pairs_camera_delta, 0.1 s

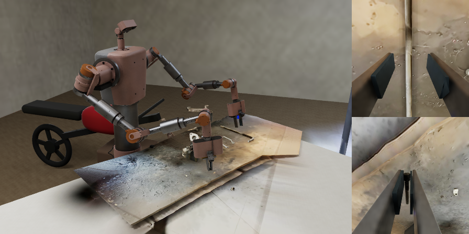R 170 254 1614, 11 93 35, -98 16 -12, 8. L 426 53 2183, 16 98 15, -76 22 -61, 42. Camera 865, 0 -94 -34

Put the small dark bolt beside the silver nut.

R: position x=+11 y=+8 z=-24 rotation rx=+0.4 ry=+4.8 rz=-0.2 grip=-8 | L: position x=+0 y=+0 z=+0 rotation rx=+0.0 ry=+0.0 rz=-0.1 grip=+1
